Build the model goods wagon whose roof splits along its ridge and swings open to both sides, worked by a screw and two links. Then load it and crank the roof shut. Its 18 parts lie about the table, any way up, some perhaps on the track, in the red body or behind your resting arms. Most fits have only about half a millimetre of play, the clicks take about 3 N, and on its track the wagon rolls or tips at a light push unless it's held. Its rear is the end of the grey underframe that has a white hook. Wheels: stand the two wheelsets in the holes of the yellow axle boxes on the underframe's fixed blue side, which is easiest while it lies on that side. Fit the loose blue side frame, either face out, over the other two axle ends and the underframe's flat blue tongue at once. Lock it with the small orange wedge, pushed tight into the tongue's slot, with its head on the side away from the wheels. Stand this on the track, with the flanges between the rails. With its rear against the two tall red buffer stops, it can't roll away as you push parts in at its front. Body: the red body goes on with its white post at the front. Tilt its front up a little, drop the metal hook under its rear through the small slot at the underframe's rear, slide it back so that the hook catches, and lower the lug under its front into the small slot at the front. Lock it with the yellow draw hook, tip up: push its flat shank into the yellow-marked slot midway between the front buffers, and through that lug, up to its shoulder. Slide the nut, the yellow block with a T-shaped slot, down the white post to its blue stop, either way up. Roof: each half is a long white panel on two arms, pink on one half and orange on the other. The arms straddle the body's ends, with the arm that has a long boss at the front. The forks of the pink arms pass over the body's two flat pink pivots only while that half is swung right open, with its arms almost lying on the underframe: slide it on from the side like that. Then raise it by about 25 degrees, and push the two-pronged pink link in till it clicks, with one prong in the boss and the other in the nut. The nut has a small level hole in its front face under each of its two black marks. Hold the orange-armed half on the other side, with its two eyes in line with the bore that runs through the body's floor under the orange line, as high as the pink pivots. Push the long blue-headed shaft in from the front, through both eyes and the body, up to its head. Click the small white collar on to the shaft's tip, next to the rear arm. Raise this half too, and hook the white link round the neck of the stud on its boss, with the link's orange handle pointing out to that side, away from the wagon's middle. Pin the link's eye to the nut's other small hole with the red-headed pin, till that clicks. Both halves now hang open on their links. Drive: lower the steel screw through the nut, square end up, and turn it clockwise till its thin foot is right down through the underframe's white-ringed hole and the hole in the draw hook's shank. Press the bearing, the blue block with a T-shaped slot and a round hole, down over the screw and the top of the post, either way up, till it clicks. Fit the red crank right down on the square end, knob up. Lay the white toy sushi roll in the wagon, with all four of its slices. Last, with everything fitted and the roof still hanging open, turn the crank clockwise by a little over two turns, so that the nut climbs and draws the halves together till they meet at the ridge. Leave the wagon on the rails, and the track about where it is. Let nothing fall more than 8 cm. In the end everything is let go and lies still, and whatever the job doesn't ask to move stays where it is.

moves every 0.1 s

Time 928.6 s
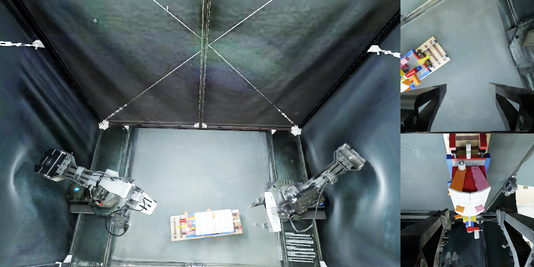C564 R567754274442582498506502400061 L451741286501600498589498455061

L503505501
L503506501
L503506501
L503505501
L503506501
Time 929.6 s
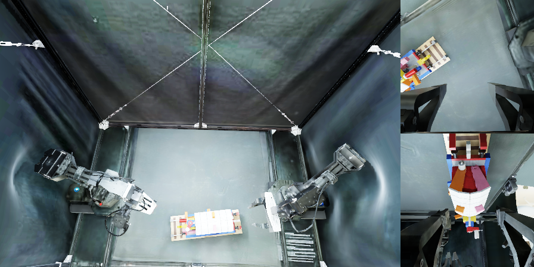C564 R567754274442582498506502400061 L451741286501600498589498454061

L503505501
L503506501
L503505501
L503505501
L503505501
L503505500
L503505501
L503505501
done
